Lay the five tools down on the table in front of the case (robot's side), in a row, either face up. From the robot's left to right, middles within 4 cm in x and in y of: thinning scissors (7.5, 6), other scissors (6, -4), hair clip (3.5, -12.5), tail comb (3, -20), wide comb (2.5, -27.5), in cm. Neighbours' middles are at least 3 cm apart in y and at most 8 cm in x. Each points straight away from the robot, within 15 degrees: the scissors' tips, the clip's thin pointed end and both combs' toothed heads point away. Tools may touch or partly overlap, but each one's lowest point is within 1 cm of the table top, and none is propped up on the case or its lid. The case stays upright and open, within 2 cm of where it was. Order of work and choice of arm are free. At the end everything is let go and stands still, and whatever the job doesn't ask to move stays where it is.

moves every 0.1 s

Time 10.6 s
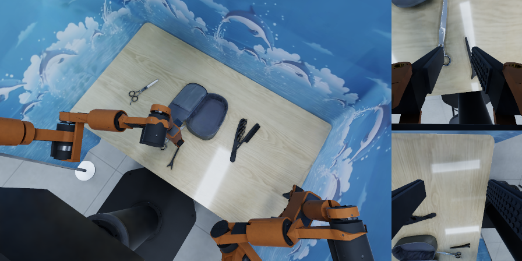C575 R571700238498600497447496416072e526673221 L483727302500600500573500431036e411671299

L500507538501516500500
L500512520501507500500
L500510508500503500500
L500507502
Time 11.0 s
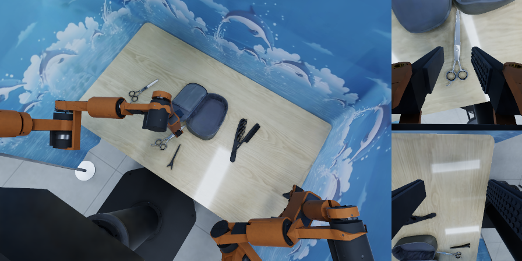C575 R571700238498600497447496416072e526673221 L483731310500600501565500424036e408668307

L500503500
hold
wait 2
L499503499
L498506499
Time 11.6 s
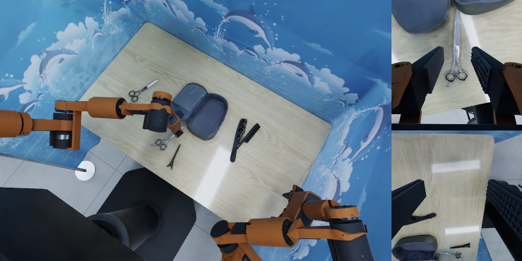C575 R571700238498600497447496416072e526673221 L483732310501600500565500424036e408669306

L497518497
L496529496
L497530497500501501500
L498528498e497508487
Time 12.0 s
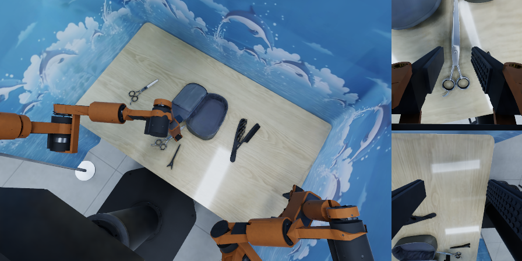C575 R571700238498600497447496416072e526673221 L481743309500600500564500423036e406671304

L499519499e498508488
L500510499
L500505500
L500503500
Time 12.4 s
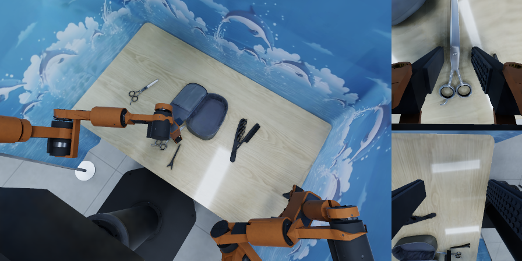C575 R571700238498600497447496416072e526673221 L481748308499600500564501423036e405673301

hold
hold
hold
hold
L500500500500500500464
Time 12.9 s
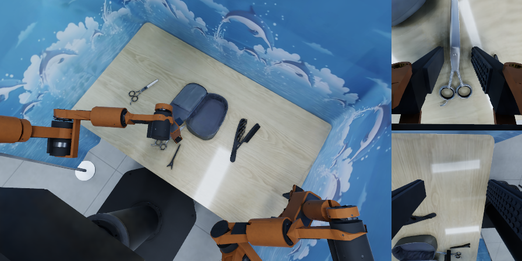C575 R571700238498600497447496416072e526673221 L481748308499600500564501423031e405673301

L500500500500500500464
L500500500500500500476
L500500500500500500485
L500500500500500500485
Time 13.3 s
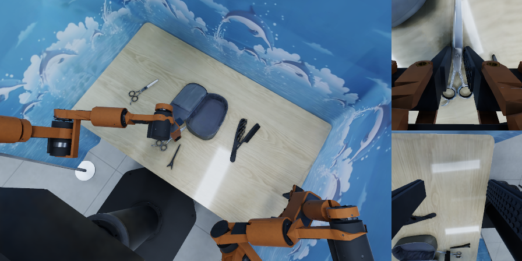C575 R571700238498600497447496416072e526673221 L482748308500600500563500423016e406673301

L500500500500500500485
L500497500
L500495500
L499488500
L499481499500498500490
L493484497500490500490
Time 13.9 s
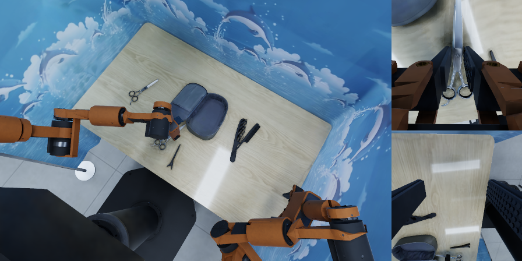C575 R571700238498600497447496416072e526673221 L481743308499600501565501424016e406673302

L487489494500484500490
L481496490500477500490
L477500488500471500490
L480507490499477500490
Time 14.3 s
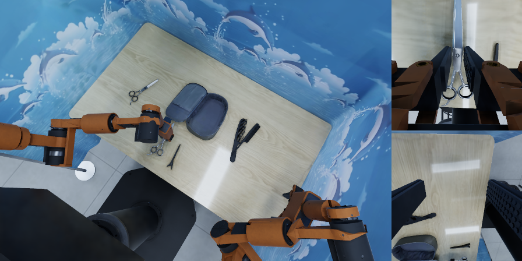C575 R571700238498600497447496416072e526673221 L474740304500600501587500451016e401679295

L486512492499484500490
L492514496500491500490
L497514498
L499511499
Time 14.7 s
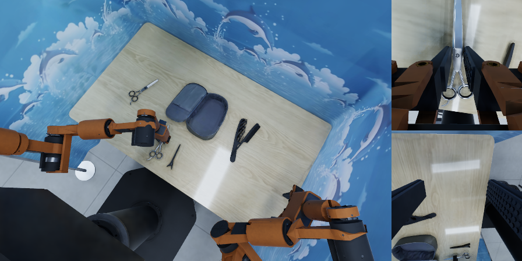C575 R571700238498600497447496416072e526673221 L470746302500600500594500465016e397682291

L500507500
L500504500e498499507
Le498499507
hold
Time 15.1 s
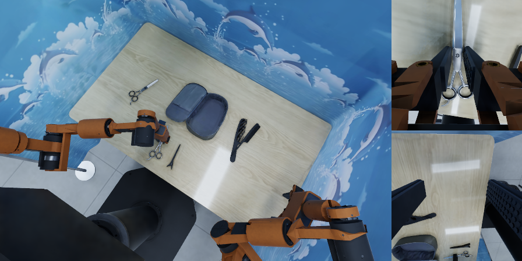C575 R571700238498600497447496416072e526673221 L469748303500600500594500466016e395682292

hold
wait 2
L500500500500500500514
L500501500500500500514
L500500500500500500512
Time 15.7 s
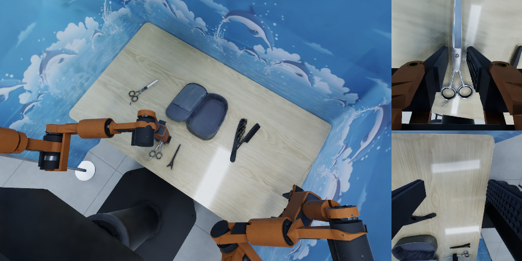C575 R571700238498600497447496416072e526673221 L469748303500600500594500466026e395682292

L500500500500500500505
hold
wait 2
L500494500
L500488500
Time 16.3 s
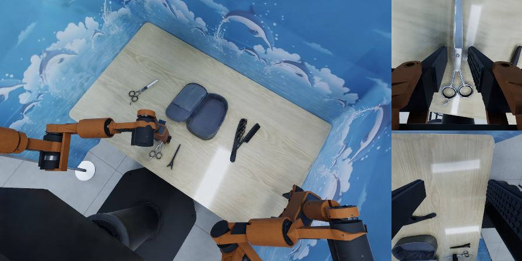C575 R571700238498600497447496416072e526673221 L469746303500600500594500466027e396682293

L499470505500502500511
L498455509500504500511
L494461523500508500508
L489471536500513500500
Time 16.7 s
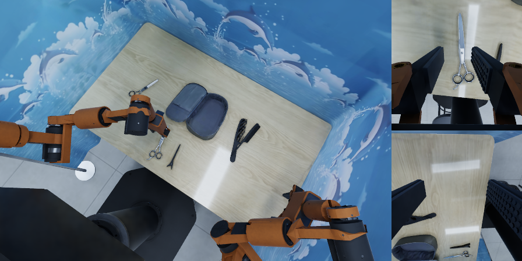C575 R571700238498600497447496416072e526673221 L468731310500600500590500456036e398678299

L491485529500509500500
L495496517500504500500
L498499507e495497511
L499500502e497498507
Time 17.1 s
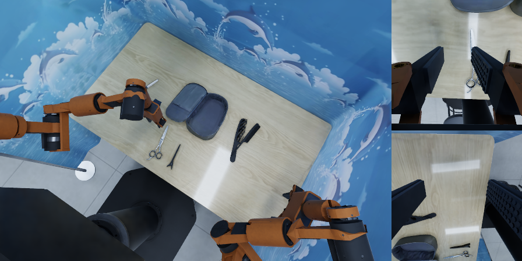C575 R571700238498600497447496416072e526673221 L465728316500600500587500450036e396676306

hold
hold
L500501503500501500500e499500501
L498502512500504500500e497498505
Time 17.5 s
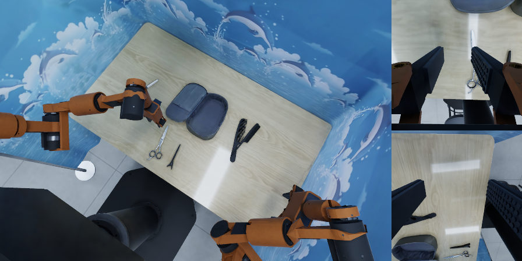C575 R571700238498600497447496416072e526673221 L465728318500600500586500448036e396675307

L494504524501506501500e495496511
L491506535501508501500e493494515
L489506542500510501500e491492518
L486506547500510501500e491490520
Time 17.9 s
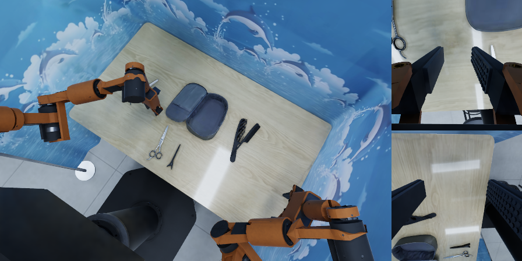C575 R571700238498600497447496416072e526673221 L461731333498600501577502436036e393672313

L485504551500510500500e490490520
L484502551499510500500e490489520
L483501549500509500500e490488520
L484499544500508499500e490489517
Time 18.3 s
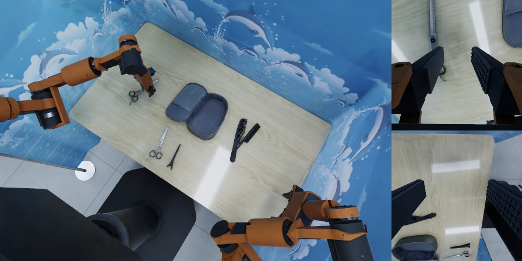C575 R571700238498600497447496416072e526673221 L454732354498600500566502425036e389668322

L486499537500507499500e491491514
L489498528500505499500e493493510
L493498516500503499500e496496506
L498500506e498499502
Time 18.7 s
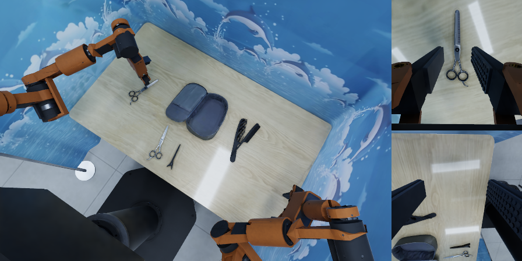C575 R571700238498600497447496416072e526673221 L450731364500600501560501420036e386665326

hold
hold
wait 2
L499503499
L499507498
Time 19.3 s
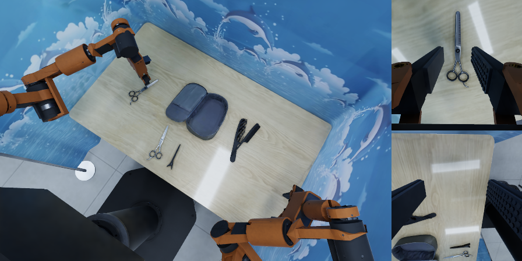C575 R571700238498600497447496416072e526673221 L450732364500600501560500420036e386666325

L498518497
L496529494
L496530495
L498528498
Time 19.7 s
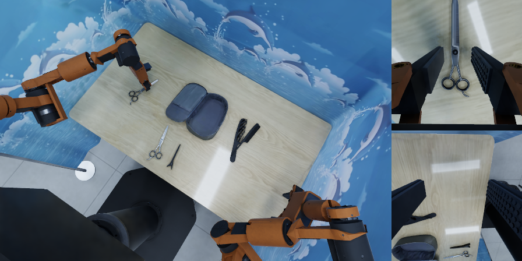C575 R571700238498600497447496416072e526673221 L449743363501600500561500421036e384669323

L499519499
L499511499
L500506500
L500503500
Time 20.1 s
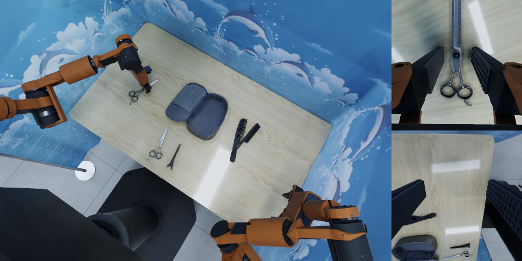C575 R571700238498600497447496416072e526673221 L449747363500600500561500421036e384670322

hold
hold
hold
hold
L500500500500499500464
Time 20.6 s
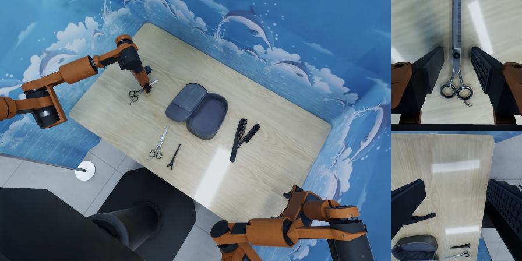C575 R571700238498600497447496416072e526673221 L449748363500600500561500421031e384670322

L500500500500499500464
L500501500500500500476
L500500500500500500485
L500500500500499500485
L500500500500500500485
L500496500
L500492500
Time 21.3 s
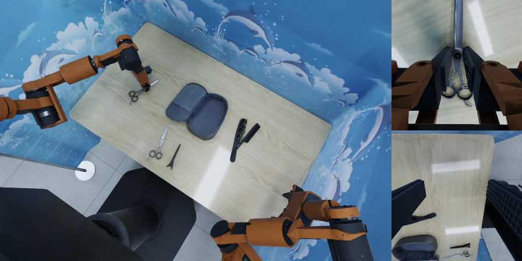C575 R571700238498600497447496416072e526673221 L449747363500600500561500421016e384670322

L500482498500499500490
L500474496
L500480480500494500490
L500488463500489500490
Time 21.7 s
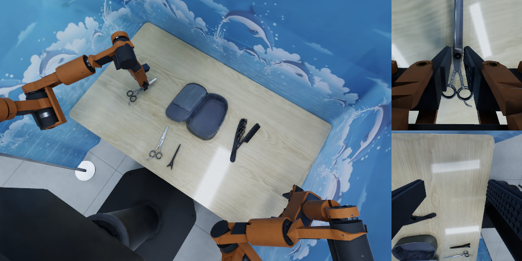C575 R571700238498600497447496416072e526673221 L449738357500600501567500426016e383672319

L500495448500486500490
L499500439500483500490
L498502435499483500490
L499501436499483500490
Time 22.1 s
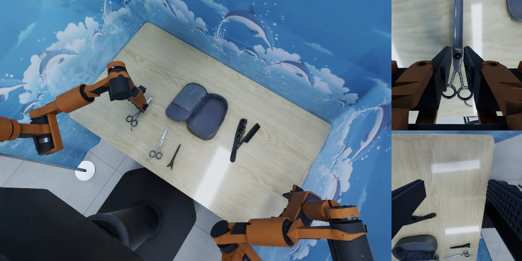C575 R571700238498600497447496416072e526673221 L448738331500600500584500446016e383682302

L499507446500486500490
L500513456500489500490
L499519474499494500490
L500521490e489503498
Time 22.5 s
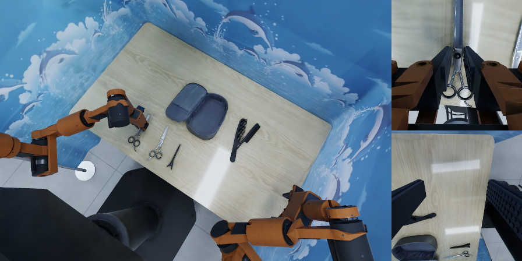C575 R571700238498600497447496416072e526673221 L448744316500600500591500458016e382688288

L500516498e490501506
L499510500
L500505500
L500502500
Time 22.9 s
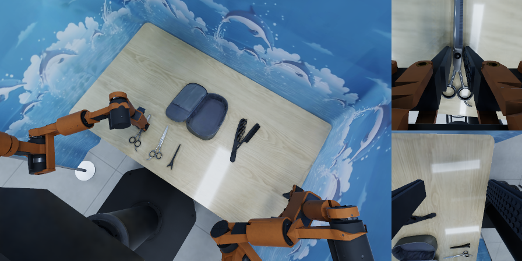C575 R571700238498600497447496416072e526673221 L448747316500600500591500458016e380688290

hold
hold
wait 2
R499502505500497500477 L500500500500499500514
R499504511500494500477 L500500500500499500514
